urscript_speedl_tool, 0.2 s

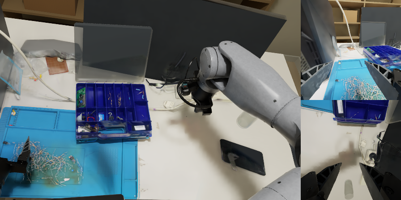R 293 726 489, 6 99 16, -16 -14 98, 45. L -230 759 331, 7 26 96, 100 -1 -7, 83. Camera 893, 17 82 55, 98 -20 0

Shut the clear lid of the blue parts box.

speedl(in_tool([0.088, 0.105, -0.053, -0.15, 0.04, -0.04]), a=5) # right
rq_move(116) # right
speedl(in_tool([0.000, 0.000, 0.000, 0.00, 0.00, 0.00]), a=5) # left
rq_move(0) # left
